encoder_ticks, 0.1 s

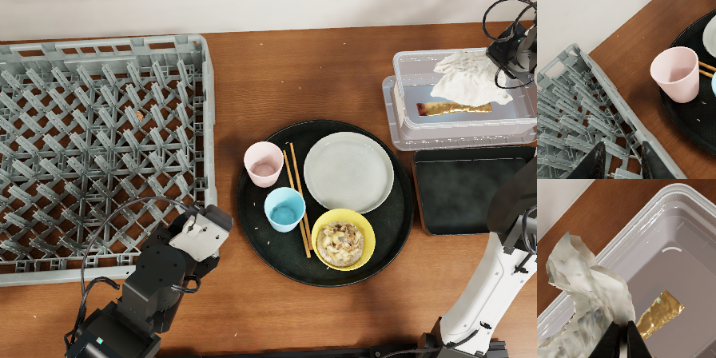R joints -20 129 123 -50 1 27, 534 -451 169, 52 -21 -83, -67 -70 -24, 6. L joints -37 35 27 -18 -19 21, 244 130 209, 87 -26 -41, -45 -77 -45, 23. Camera 28 28 885, 37 -1 -93, -5 -100 0
1818,3517,3448,1474,2062,2354,6,1630,2449,2361,1842,1836,2289,23

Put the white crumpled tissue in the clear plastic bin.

1821,3520,3379,1541,2057,2332,0,1630,2449,2361,1842,1836,2289,22
